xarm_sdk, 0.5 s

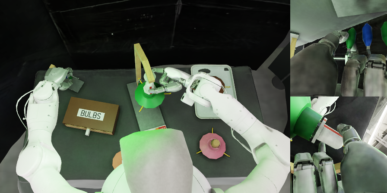R 460 3 326, -28 91 -31, -95 -22 20, 46, tips -52 -67 200, -49 -123 200, -26 -78 97, -6 -80 91, 13 -86 81. L 630 390 93, 37 -18 -91, 93 15 34, 11, tips -41 87 191, -42 108 192, -25 79 97, -4 81 92, 15 86 82. Camera 48 38 1169, 40 -2 -92, -3 -100 0
right.set_servo_cartesian([459.8, 3.1, 326.2, 146.9, 68.3, -107.9])
right.set_gripper_position(407)
right.move_thumb(-52.5, -67.3, 199.8)
right.move_index(-49.1, -122.6, 199.7)
right.move_middle(-25.7, -77.6, 96.6)
right.move_ring(-5.6, -80.4, 90.6)
right.move_little(13.1, -86.4, 80.6)
left.set_servo_cartesian([630.4, 389.9, 92.6, 159.4, 12.8, 94.2])
left.set_gripper_position(98)
left.move_thumb(-40.7, 86.7, 190.8)
left.move_index(-42.5, 107.6, 192.4)
left.move_middle(-24.8, 78.6, 97.2)
left.move_ring(-3.9, 80.8, 92.5)
left.move_little(14.8, 85.6, 82.0)

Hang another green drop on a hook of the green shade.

right.set_servo_cartesian([459.9, 3.0, 326.2, 146.9, 68.3, -108.1])
right.set_gripper_position(425)
right.move_thumb(-52.3, -67.9, 199.8)
right.move_index(-49.1, -122.5, 199.6)
right.move_middle(-25.6, -77.5, 96.7)
right.move_little(13.0, -86.5, 80.5)
left.set_servo_cartesian([623.0, 373.7, 93.1, 159.3, 12.8, 94.1])
left.set_gripper_position(28)
left.move_thumb(-40.8, 86.5, 190.9)
left.move_middle(-24.8, 78.5, 97.3)
left.move_little(14.7, 85.7, 81.8)
